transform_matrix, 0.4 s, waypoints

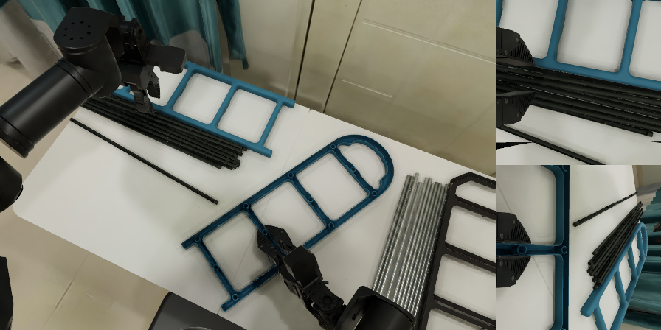R 332 63 19, 42 72 -55, 86 -50 0, 16. L 500 456 118, 6 5 -100, -97 -22 -6, 35. Camera 150 28 888, 35 16 -92, 42 -91 0
right matrix: 0.279 0.864 0.419 0.332 0.478 -0.503 0.720 0.063 0.833 -0.001 -0.554 0.019; gripper: 0.016
left matrix: 0.219 -0.974 0.056 0.500 -0.975 -0.216 0.047 0.456 -0.033 -0.064 -0.997 0.118; gripper: 0.035

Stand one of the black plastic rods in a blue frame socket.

right matrix: 0.279 0.864 0.419 0.332 0.478 -0.503 0.720 0.063 0.833 -0.001 -0.553 0.019; gripper: 0.001
left matrix: -0.064 -0.996 0.061 0.412 -0.927 0.082 0.366 0.569 -0.369 -0.033 -0.929 0.052
